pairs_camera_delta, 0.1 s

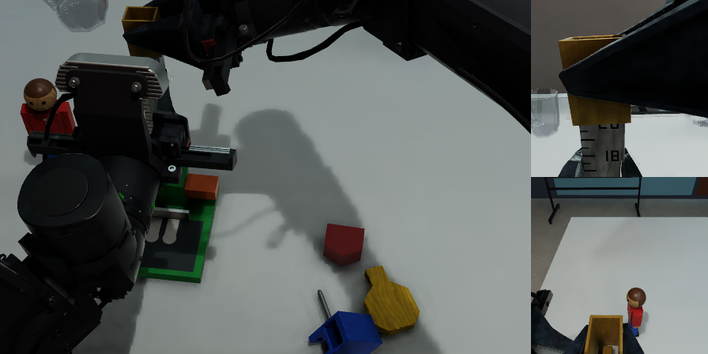R -100 -123 603, -95 12 29, 9 -77 63, 19. L -101 -82 640, 11 -82 56, 99 9 -7, 22. Camera 623, 0 -63 -77

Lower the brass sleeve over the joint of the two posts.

R: position x=-1 y=+2 z=+3 rotation rx=-0.4 ry=-0.8 rz=+1.3 grip=-19 | L: position x=-1 y=+0 z=+0 rotation rx=+0.0 ry=-0.1 rz=-0.1 grip=-5
